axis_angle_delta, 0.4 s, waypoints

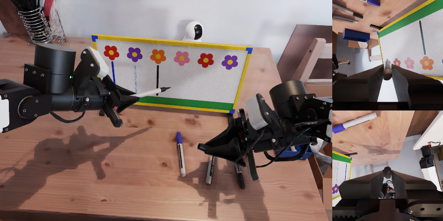R 265 -101 163, -1 88 -48, -98 9 17, 15. L 361 72 203, 49 -73 -48, 83 55 0, 12. Camera 2 -11 586, 65 1 -76, 5 -100 3

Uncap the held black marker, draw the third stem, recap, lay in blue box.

right position: -0.1 0.2 0.1; rotation: 1.00 0.06 -0.04 0.9; gripper: 0.0
left position: -3.5 -0.6 0.5; rotation: 0.26 0.32 -0.91 18.4; gripper: 0.0
